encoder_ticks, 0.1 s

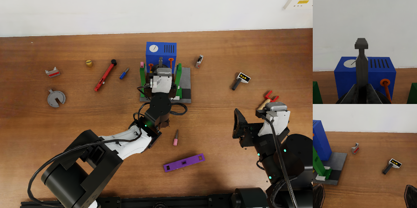R joints 0 26 35 -29 -1 0, 247 -241 265, 93 2 -36, 2 -100 0, 79. L joints -43 108 49 59 -40 0, 426 1 207, 100 -5 -1, -5 -100 1, 11. Camera 70 30 787, 37 -2 -93, -3 -100 1
2045,2348,2449,1717,2038,2051,79,1555,3278,2602,2714,1595,2045,11

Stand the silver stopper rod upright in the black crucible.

2045,2348,2449,1717,2038,2051,78,1555,3278,2601,2714,1595,2045,32
